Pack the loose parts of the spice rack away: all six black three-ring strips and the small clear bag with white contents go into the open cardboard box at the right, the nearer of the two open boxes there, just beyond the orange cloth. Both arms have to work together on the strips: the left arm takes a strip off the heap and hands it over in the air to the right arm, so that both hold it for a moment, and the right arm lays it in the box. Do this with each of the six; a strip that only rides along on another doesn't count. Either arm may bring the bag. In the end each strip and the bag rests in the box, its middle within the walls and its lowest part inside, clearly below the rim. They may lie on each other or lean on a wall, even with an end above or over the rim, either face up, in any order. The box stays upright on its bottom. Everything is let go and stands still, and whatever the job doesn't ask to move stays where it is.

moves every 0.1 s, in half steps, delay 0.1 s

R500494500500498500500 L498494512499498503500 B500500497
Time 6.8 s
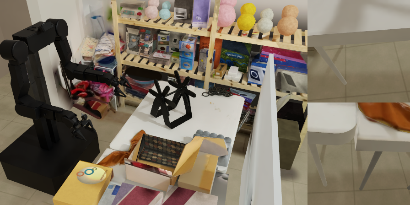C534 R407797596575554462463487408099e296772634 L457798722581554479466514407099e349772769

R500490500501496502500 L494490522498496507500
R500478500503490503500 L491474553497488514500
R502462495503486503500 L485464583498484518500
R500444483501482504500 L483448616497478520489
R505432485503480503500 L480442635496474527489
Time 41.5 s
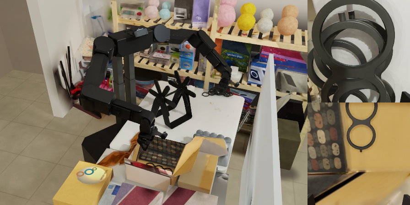C534 R495770548500600501463501407077e422701569 L632803733495599511455508411077e587702760

R501494498
R501496498
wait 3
L500500500
L500502500
L500504500
hold
L502502501502500501462
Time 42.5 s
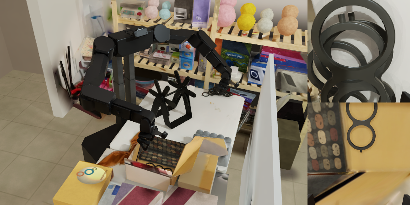C534 R495770548500600501463500407077e422701569 L632803733495599511455508411077e587702760

L502500501502500501462
L501498498500500500477
L500498500500500500491
L500498500498500499491
L501498498498500499491
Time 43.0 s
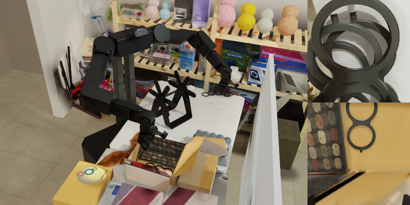C534 R495770548500600501463501407077e422701569 L633804733495599512455508411050e587702760

L501486498
L501476498
L499456494
L506434499
L511422499
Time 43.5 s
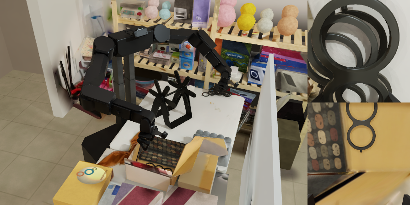C534 R495770548500600501463501407077e422701569 L631800733494599513454508412050e587700761

L512422491
L507440488
L507456488
L505474494
L507482495
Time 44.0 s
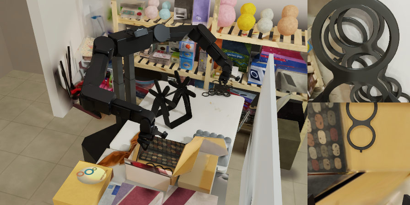C534 R495770548500600501463501407077e422701569 L632789733494599513454509412050e586692764

L507484498
L507486498
L507486498
L507486498
L507488498
L504492498
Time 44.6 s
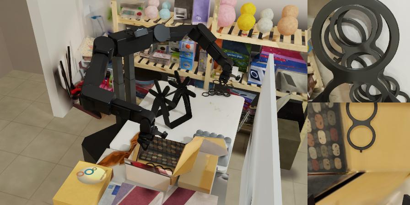C534 R495770548500600501463501407077e422701569 L632787732495599512454508412050e586691765

hold
hold
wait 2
R500490500 L500486497
R502482501 L498476496499502502490
R506460505503500492500 L495448483490506503490
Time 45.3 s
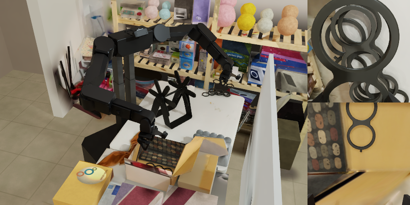C534 R495770548500600501463501407077e422701569 L632786732495599512454508412050e586691765

R513444513507498488500e488456496 L493428477486508505490
R519426515509498482500e481448495 L491400463479514504490
R522416514507496478500 L485388445473518505490
R528426529513494470505 L479386433471522505490
R531430535519494466505 L471390417465524508490
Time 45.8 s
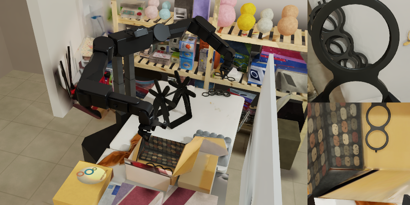C534 R499754551514598510464515408078e418692568 L629763722489599495445489417050e583679771

R537430537518494464506e476482501 L468398408464524510490
R538436535518496464500e480486502 L467404403463524509490
R534442537516494467500 L465410399464524507490
R541446542517494465500 L461416391463524509490
R543448549520494465500 L453426379461526510490
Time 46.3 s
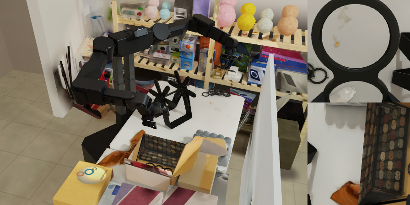C534 R509736560544585528477541412083e413690569 L621736700477591467433460437050e581676773

R542462553522494466500 L448432375461526510490
R544470555522494466500 L445432376461526510490
R548466558522492466500 L447432377461528510490
R553464562522492466500 L443436374462528513490
R559466567522490466500 L445440373462526513490
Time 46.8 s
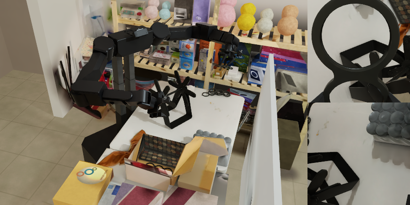C534 R520723569568560542495560420083e412696570 L609717671459573446428437471050e587688764

R559470571523490464500 L443442374463524512490
R561472568523490464500e538574510 L445444376463524512490
R558474568522490466500e546584513 L441448375462524513490
R563472569524492463500 L439452373463524514490
R559474564523492464500 L434462377465524513490
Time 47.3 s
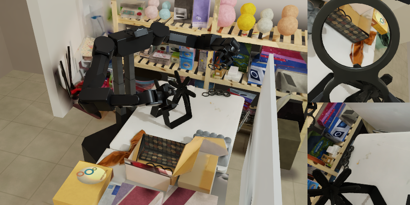C534 R533714583580527554521571433083e420709571 L593702640440548437432427509050e594701741

R557474560524492466500 L432462376463522514490
R563476559524494466500e571582533 L426474381472520513490
R567482557525496469500e578588540 L423482381476516511490e484548371
R571484558522496472500 L429492399484512508490e481538391
R571486558516496480500 L434496415488510509490
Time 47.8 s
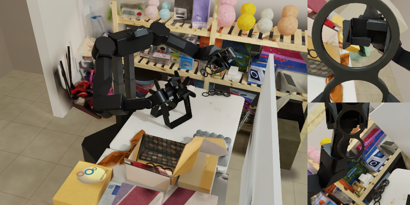C534 R548705598579491560548571448083e434724577 L575694612425525438443429541050e594711714

R567484547513498487500 L456504443
R563488549509498492500e571532533 L471504459
R552492538504500495500e556524529 L483510476
R541492532505500497500 L487510485
R528504517 L493510489
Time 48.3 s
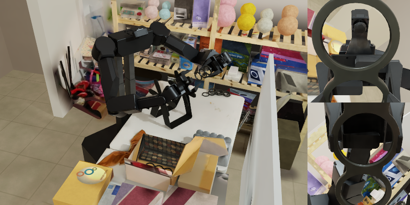C534 R561700609576479561556568453083e450730583 L567692602423520439445430546050e591714702

R519504512 L493510489
R513504510 L493510489
R510504510 L493510489
R508504509 L493506492
R508504509 L497504495
